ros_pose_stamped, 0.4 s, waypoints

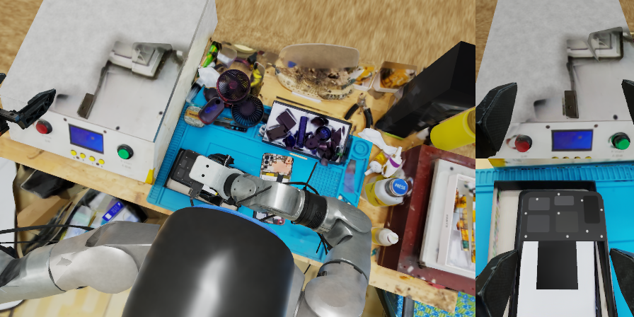R 154 112 27, 9 71 -70, 100 -8 5, 71. L 163 385 268, 85 0 -53, 0 -100 0, 82. Camera 88 7 702, 18 6 -98, 34 -94 0
right_pose: {position: {x: 0.1539, y: 0.1120, z: 0.0266}, orientation: {x: -0.672, y: -0.631, z: -0.299, w: 0.246}}
right_gripper: {position: 0.0714}
left_pose: {position: {x: 0.1635, y: 0.3848, z: 0.2676}, orientation: {x: -0.876, y: -0.001, z: -0.483, w: 0.001}}
left_gripper: {position: 0.0822}

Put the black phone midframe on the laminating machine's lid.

right_pose: {position: {x: 0.1845, y: 0.1239, z: 0.1288}, orientation: {x: -0.662, y: -0.621, z: -0.310, w: 0.283}}
right_gripper: {position: 0.0570}
left_pose: {position: {x: 0.1634, y: 0.3848, z: 0.2676}, orientation: {x: -0.875, y: 0.000, z: -0.484, w: 0.000}}
